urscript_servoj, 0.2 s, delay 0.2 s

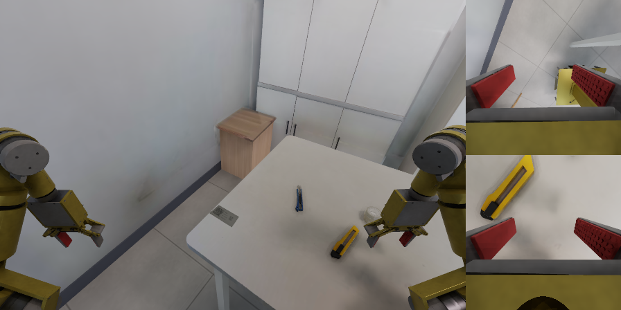R joints -58 83 -109 116 25 -143 -148, 408 -434 67, -2 -2 -100, 2 -100 2, 83. L joints -122 -84 107 -116 -25 143 -32, 411 426 67, 0 -2 -100, -1 -100 2, 83. Torso joints 134. Base. Head 0 37. Camera 59 -2 653, 80 0 -61, 0 -100 0
servoj([-1.0075, 1.4550, -1.9027, 2.0170, 0.4360, -2.5043, -2.5788]) # right
rq_move(0) # right
servoj([-2.1306, -1.4713, 1.8720, -2.0259, -0.4449, 2.4940, -0.5641]) # left
rq_move(0) # left
set_torso([0.134])
set_base([0.000, 0.000, 0.0000])
set_head([0.0000, 0.6525])

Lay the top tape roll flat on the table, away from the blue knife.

set_base([0.019, 0.005, 0.0386])
